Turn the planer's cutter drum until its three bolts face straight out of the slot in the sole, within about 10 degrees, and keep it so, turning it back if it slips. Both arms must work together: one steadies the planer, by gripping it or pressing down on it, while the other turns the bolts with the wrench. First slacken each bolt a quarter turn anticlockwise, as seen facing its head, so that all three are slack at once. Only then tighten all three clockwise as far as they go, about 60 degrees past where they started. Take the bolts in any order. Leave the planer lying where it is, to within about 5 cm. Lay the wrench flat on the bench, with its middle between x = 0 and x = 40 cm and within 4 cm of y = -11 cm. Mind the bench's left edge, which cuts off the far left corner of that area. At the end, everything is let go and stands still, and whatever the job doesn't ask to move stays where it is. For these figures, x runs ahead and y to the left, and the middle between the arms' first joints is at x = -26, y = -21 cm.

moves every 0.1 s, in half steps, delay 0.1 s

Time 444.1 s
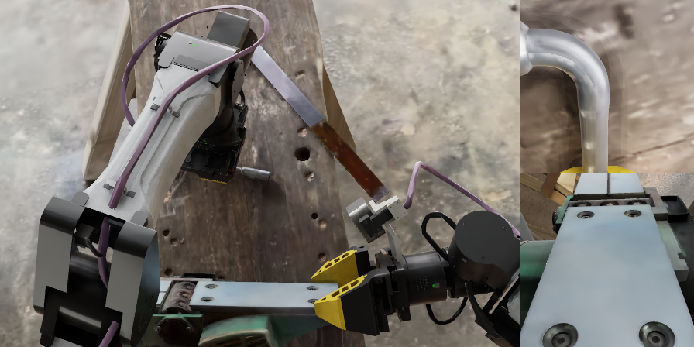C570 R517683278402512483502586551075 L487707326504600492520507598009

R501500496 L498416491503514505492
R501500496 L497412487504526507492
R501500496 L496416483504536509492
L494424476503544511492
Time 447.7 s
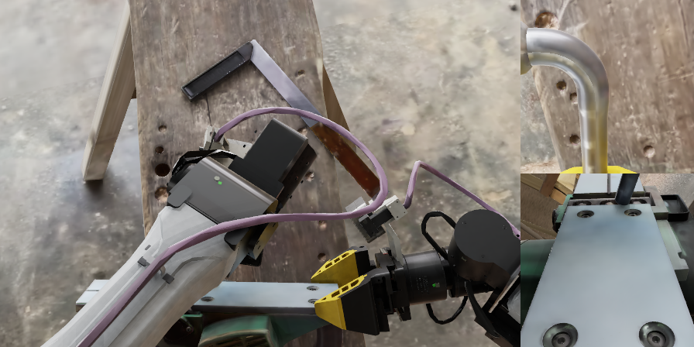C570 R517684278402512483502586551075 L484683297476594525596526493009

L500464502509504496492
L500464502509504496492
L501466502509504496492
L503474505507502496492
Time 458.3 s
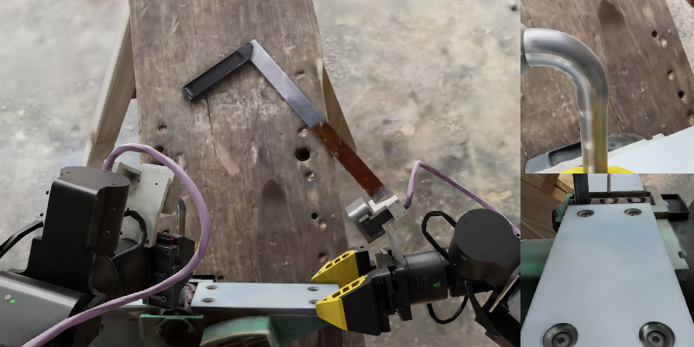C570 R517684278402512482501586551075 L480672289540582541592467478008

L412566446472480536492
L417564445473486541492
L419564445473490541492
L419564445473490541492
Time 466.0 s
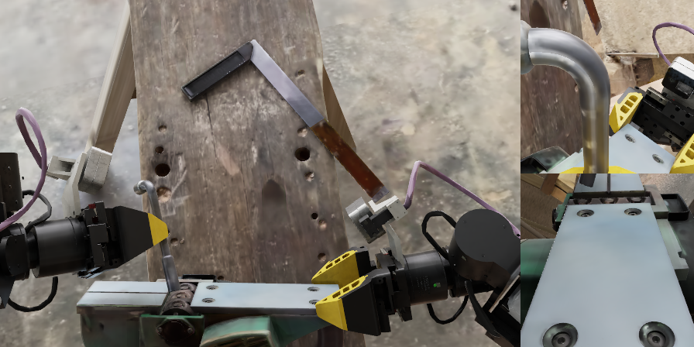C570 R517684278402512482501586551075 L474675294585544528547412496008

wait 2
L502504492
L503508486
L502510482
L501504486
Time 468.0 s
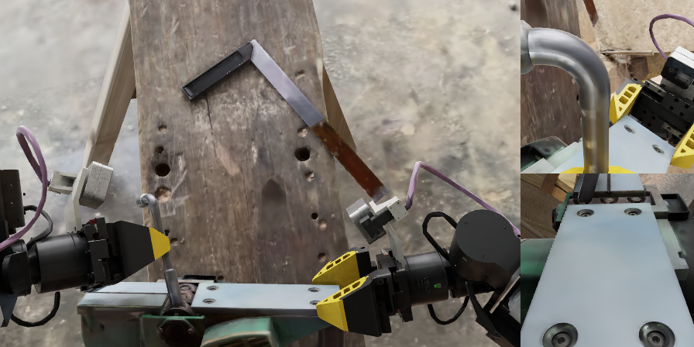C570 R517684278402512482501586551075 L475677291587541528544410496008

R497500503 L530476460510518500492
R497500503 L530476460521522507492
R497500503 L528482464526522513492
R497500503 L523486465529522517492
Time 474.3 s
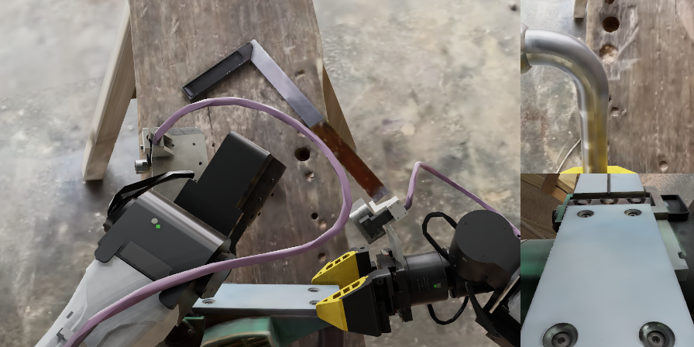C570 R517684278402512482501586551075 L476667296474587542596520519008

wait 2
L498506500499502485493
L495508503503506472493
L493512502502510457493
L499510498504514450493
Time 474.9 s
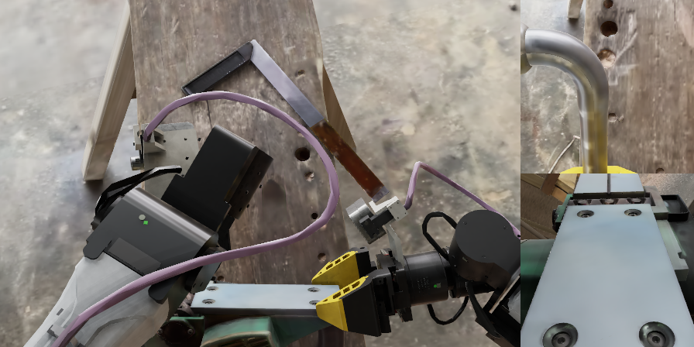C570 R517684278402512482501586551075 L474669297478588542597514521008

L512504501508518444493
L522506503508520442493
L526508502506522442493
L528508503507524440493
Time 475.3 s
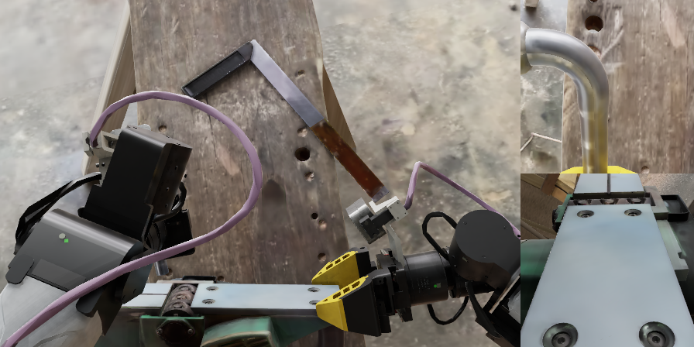C570 R517684278402512482501586551075 L470671298499590544598492520008

L530506503507524440493
L530504503507526438492
L532502504509526438493
L534502502509526438493
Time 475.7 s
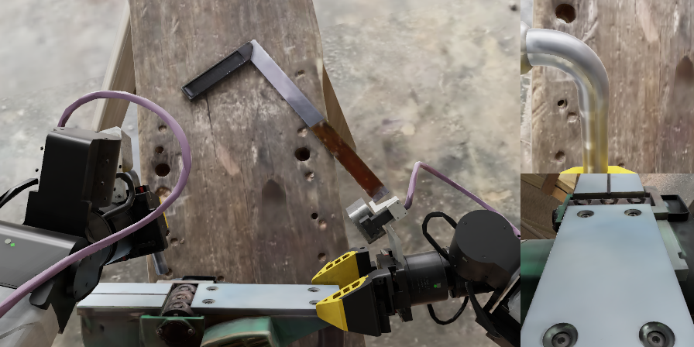C570 R517684278402512482501586551075 L469675299522588542593468518008

L537502499507526438493
L539502499507528438493
L538508497506528442493
L535510490505526448493
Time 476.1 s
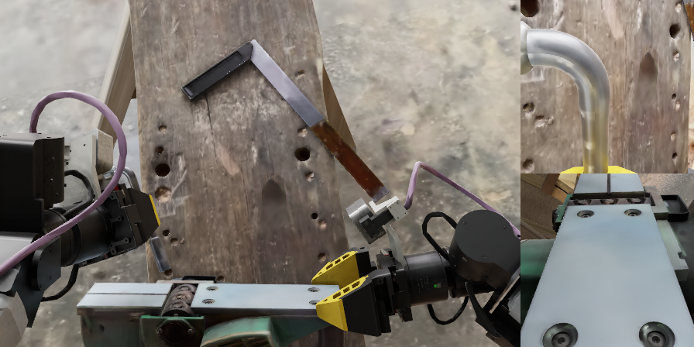C570 R517684278402512482501586551075 L469677300545579542582445514008

L534504486505524456493
L535498484505522462493
L531498483507520465493
L528502480504518466493
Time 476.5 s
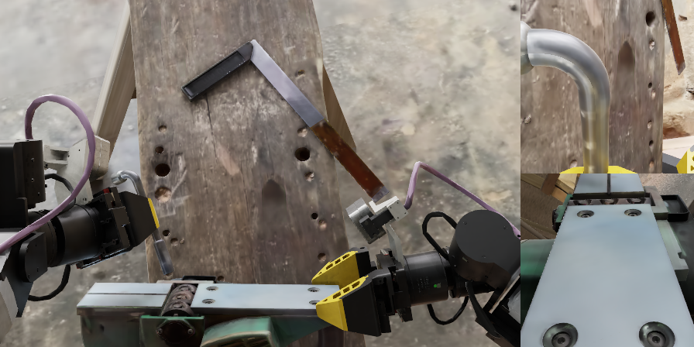C570 R517684278402512482501586551075 L470680300559571538573433511008

L526504480503516470493
L525498483504514476493
L524492485505514481493
L522490487506512483493
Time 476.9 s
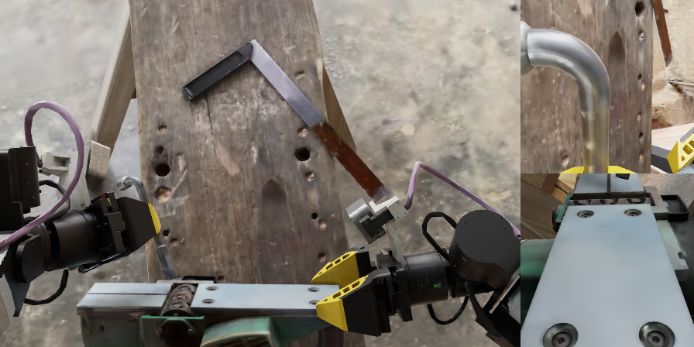C570 R517684278402512482501586551075 L470682299566566537568427509008

L520492486506510485493
L520494486504510484493
L517494488503508486493
L514490493502506490492
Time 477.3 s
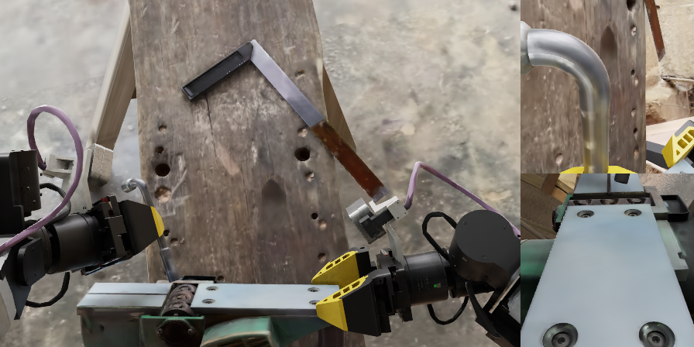C570 R517684278402512482501586551075 L472682298569563536566425507008

L509492496503504495493
L505494497
L503496497
hold
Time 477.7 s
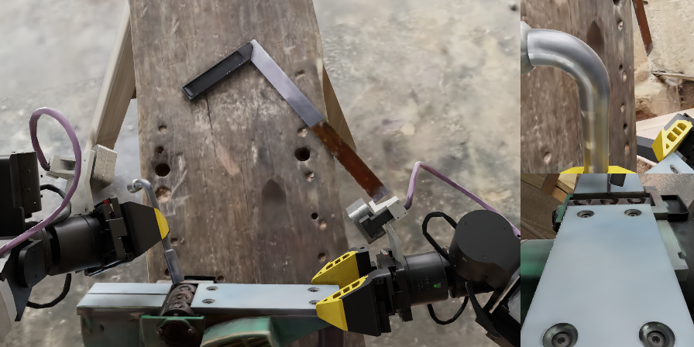C570 R517684278402512482501586551075 L473681297572560535563422505008

hold
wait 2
L500500492
L500502484
L501506480
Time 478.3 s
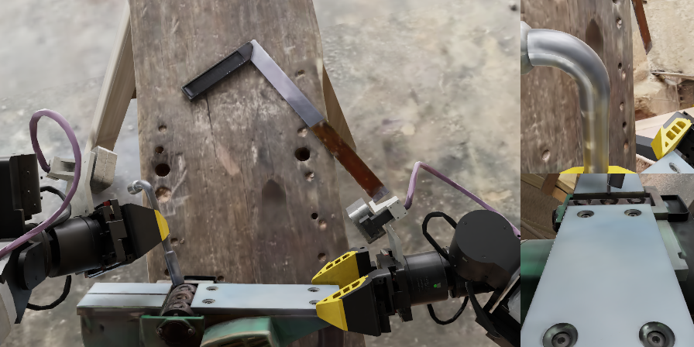C570 R517684278402512482501586550075 L473681296572560535563422505008

L500508482
L499508487
L498506491
L500508492
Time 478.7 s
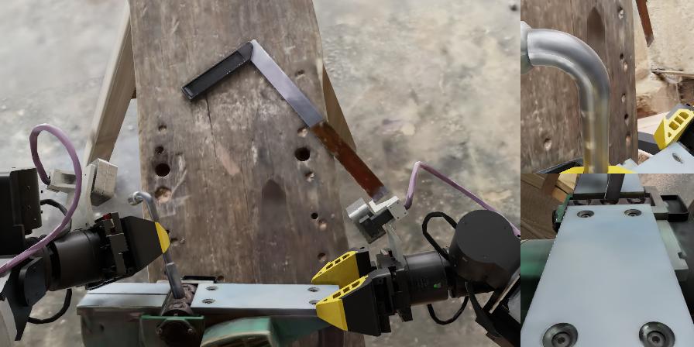C570 R517684278402512482501586550075 L473682294572560535563422504008

L500510490
L499512487494500499493
L499516485490500500493
L501520480486502499492
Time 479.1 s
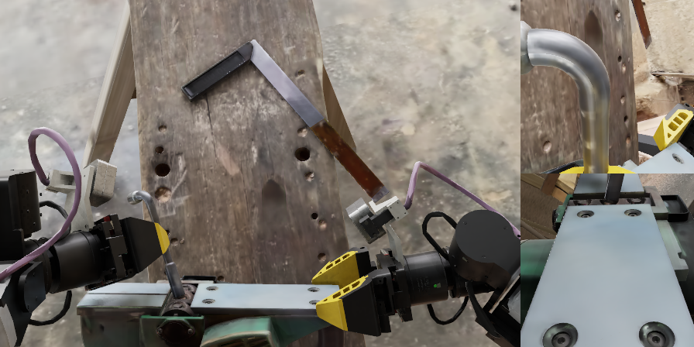C570 R517684278402512482501586550075 L473681293572559537563422502008

L502526474482502500493
L512518466479504495493
L522512460474506489493
L529504456473506483493
L536496453472508479493
L539492452480514483493
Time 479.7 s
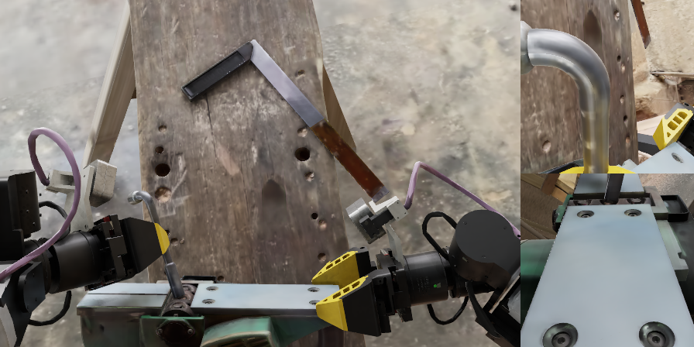C570 R517684278402512482501586551075 L474681293572559537562422502008

L540490454488520491493
L540490454500524500493
L538490456507530506493
L535494457511530513493
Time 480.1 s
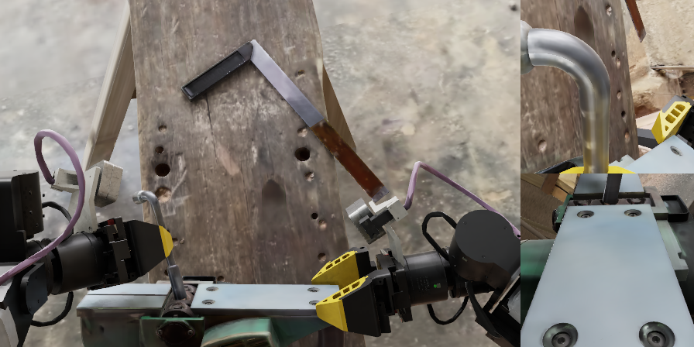C570 R517684278402512482501586551075 L475680293573558536564424494008

L530500462512530517493
L522502468507522514493
L516504475503516511493
L510504484500510508493
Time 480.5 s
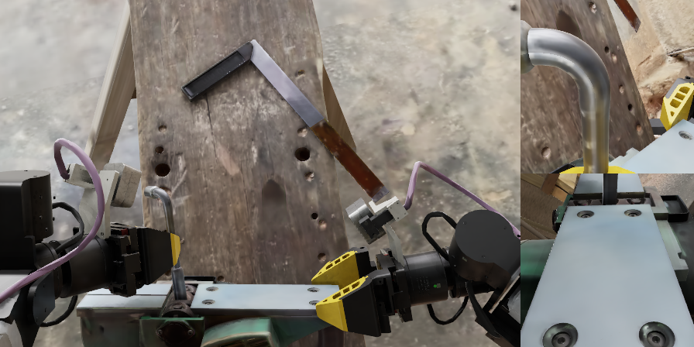C570 R517684278402512482501586551075 L477678292572560536569432475008

L507504489500506508493
L504506491496504507493
L502508490494504507493
L502508490495502505493
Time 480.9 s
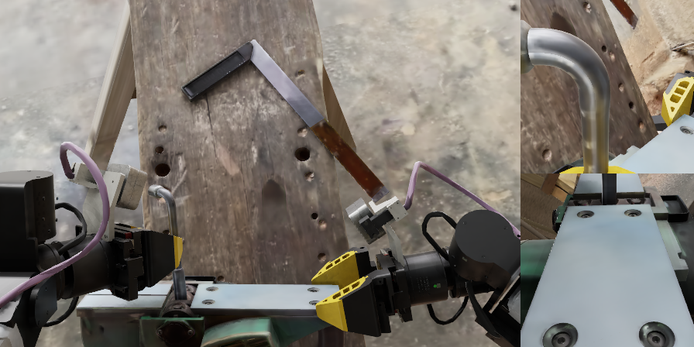C570 R517684278402512482501586551075 L478677291571560536570435470008

L502508490493502504493
L502508490493500504493
L502508490493500504493
L502508492493500504493
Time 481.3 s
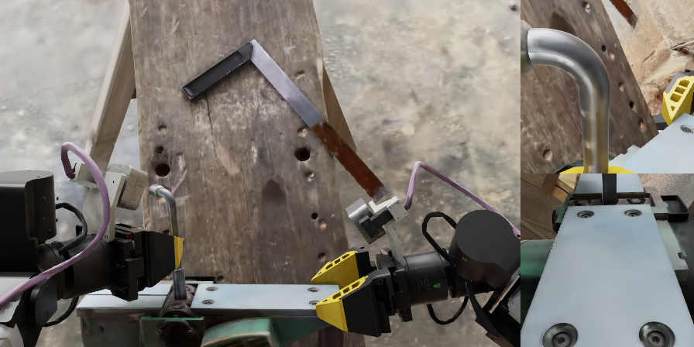C570 R517684278402512482501586551075 L478677291571560536570435470008

L502508492491500502493
L500508492491500502493
L500508492494500501493
L499506494
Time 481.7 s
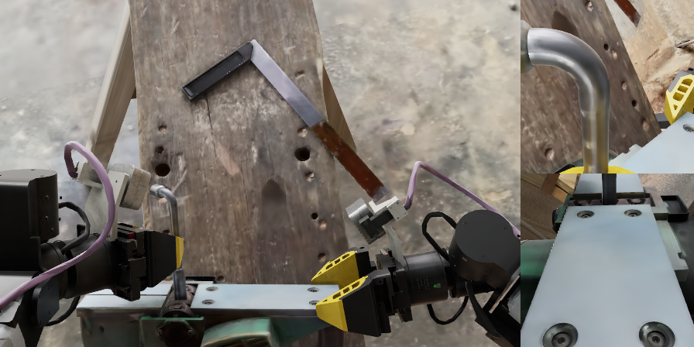C570 R517684278402512482501586551075 L478677291570561536571437469008

L499506494
L499506494
L501506494
L501506494
L501506494
L501506496
L501506496
L501506496
L501504496
L501506496
L498508491493492513493
L497510487492484525493
L495512486491478537493
L493512486489474543493
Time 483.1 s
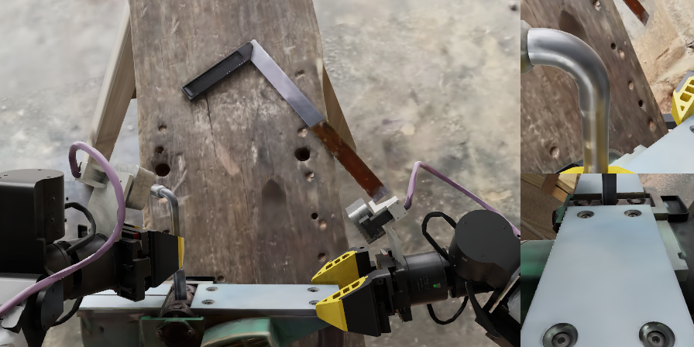C570 R517684278402512482501586551075 L479677291565566538576442471008

L491514485485470544493
L489514485485468544493
L487514485485468544493
L485514484487468544493
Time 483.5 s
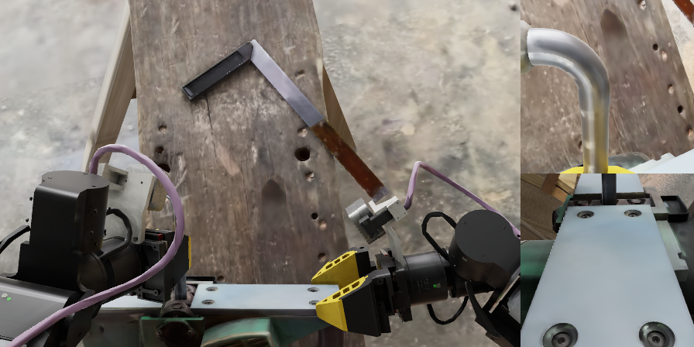C570 R517684278402512482501586551075 L479677291544579543590461481008

L485512484487468544493
L485512484487468544493
L483512486487466544493
L483510486489466545493
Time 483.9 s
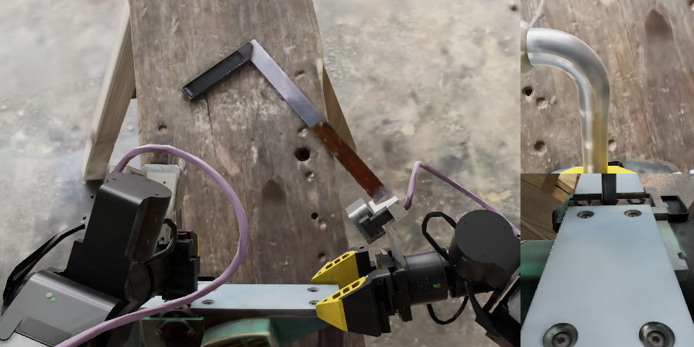C570 R517684278402512482501586551075 L478677291519587546598482494008

L483508486489466545493
L483508486491466543493
L485500494498480518493
L489492503504494493493
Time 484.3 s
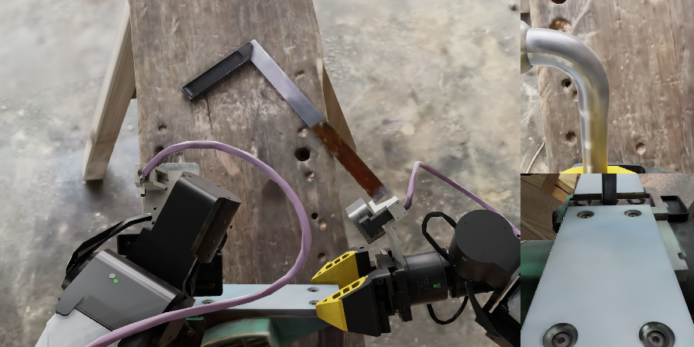C570 R517684278402512482501586551075 L478677291494589545600504506008

L489482520506498485493
L491472537505500487493
L494464548506500493493
L493454560509500498493
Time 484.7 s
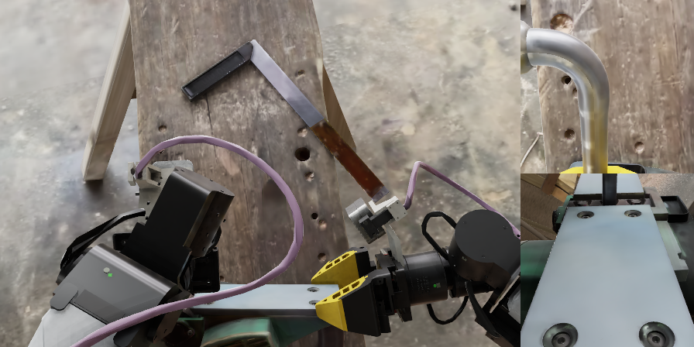C570 R517684278402512482501586551075 L477678292497591542600499508008

L494452556515500499493
L493452554521498499493
L491450551525498500493
L491450551525498500493
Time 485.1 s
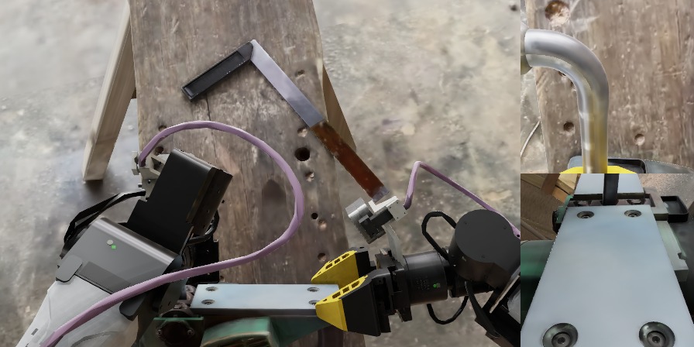C570 R517683278402512482501586551075 L478679292498594535600500507008

L491448551525496500493
L491448551527496500493
L493456546525496500493
L498474533519498498493
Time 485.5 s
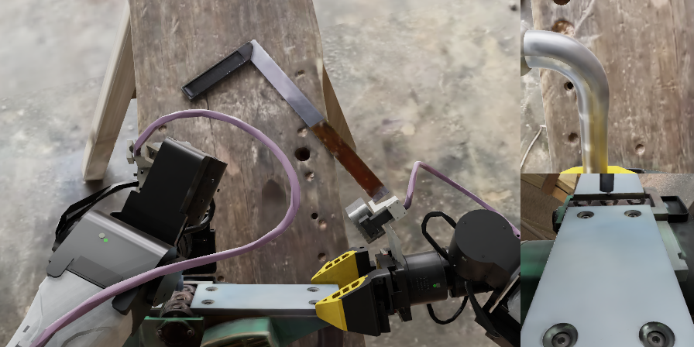C570 R517683278402512482501586551075 L476675295497592539600500507008

L503486521513498497493
L506488516509498496493
L506492510507498496493
L505496505
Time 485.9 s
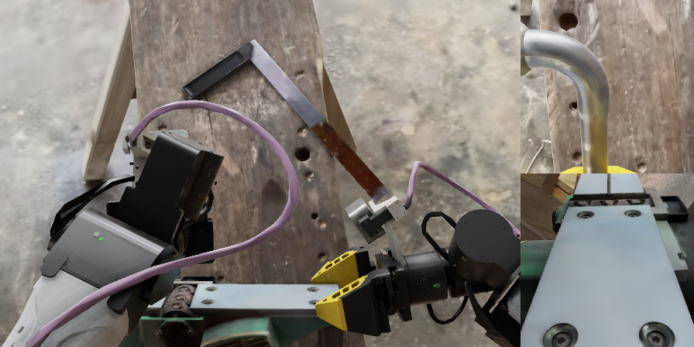C570 R517683278402512482501586551075 L476673298496590544600500507008

L503498503
hold
L501506496
L501506496
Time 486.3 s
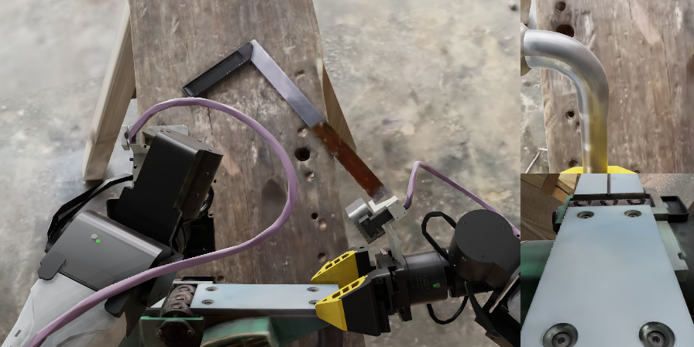C570 R517683278402512482501586551075 L477672299498589546600499507008

L501506496
L501506496
L499506496
L501506496
L501506496
L499506496
L501506496
L501506496
L501506496
L501504496
L501504496
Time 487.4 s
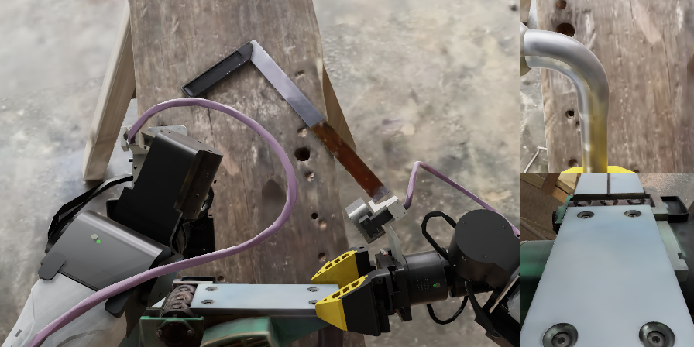C570 R517683278402512482501586551075 L476672299497589546600499508008

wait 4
L496502499499504485493
L494504499499506469493
L491500502502510457493
L498488508509512449493
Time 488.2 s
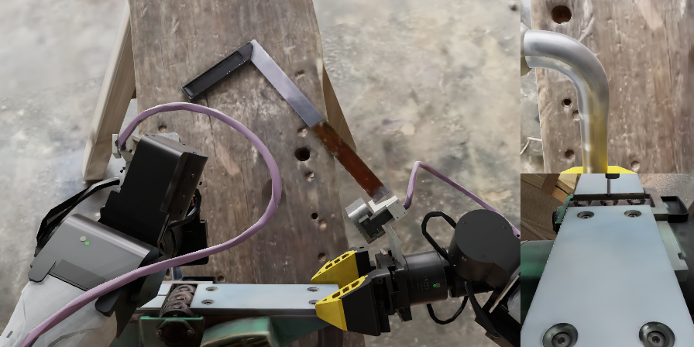C570 R517683278402512482501586551075 L475675297504591542599492509008

L509482515513518446492
L517482514514520444493
L519484515512522443493
L521482515512524443493
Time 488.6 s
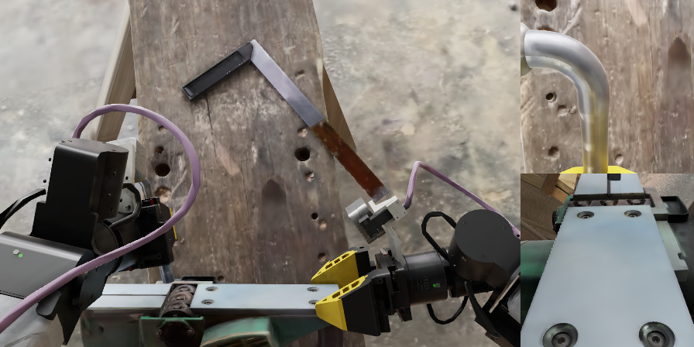C570 R517683278402512482501586551075 L471677297526587541594467510008

L521480515512524443493
L521482515512524443493
L521490513510526443493
L522496512508526442493
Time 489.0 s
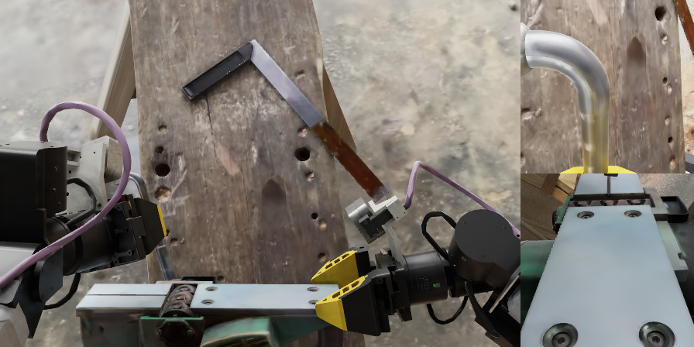C570 R517683278402512482501586551075 L471677297550577541582443506008

L522498510506528442493
L522494510506528442493
L521492505508526444493
L520490501508524450493
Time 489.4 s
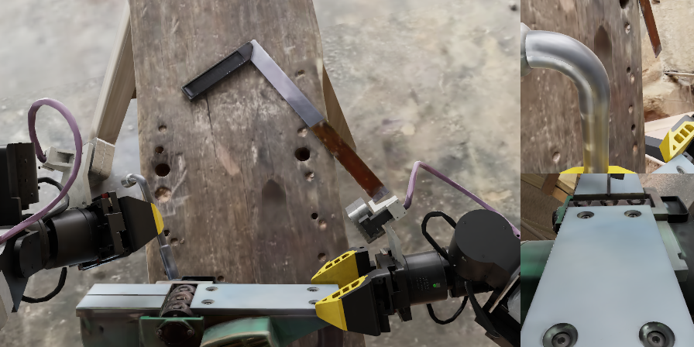C570 R517683278402512482501586551075 L472680298570562534565424504008

L518484500512520460493
L515488498512518468493
L512492495512514470493
L510498492509514471493
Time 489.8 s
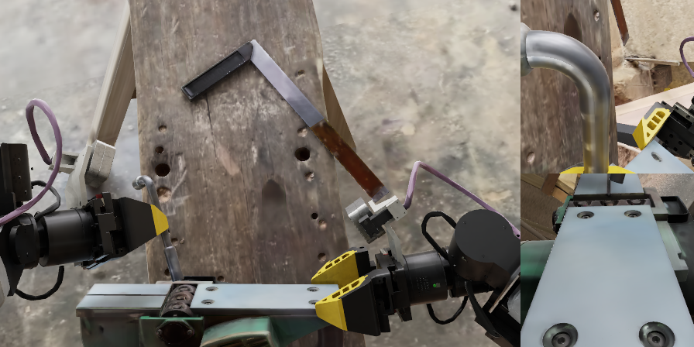C570 R517683278402512482501586551075 L473681298582550529552415501008

L508500492506512475493
L507496496507510479493
L507490498508508483493
L504488499507506487493
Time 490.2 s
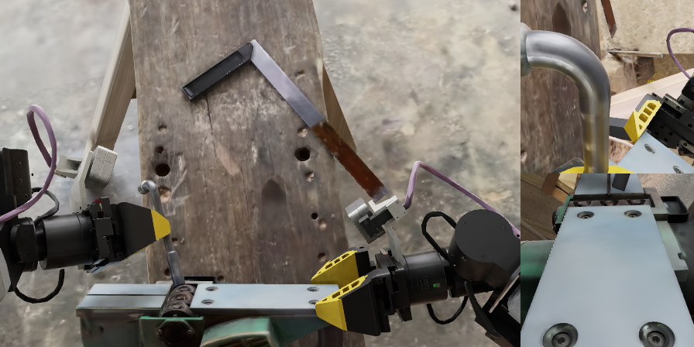C570 R517683278402512482501586551075 L474682297586544526546411499008

L504490499507506489493
L502492500507504489493
L502492500505504489493
L502492500504504491493
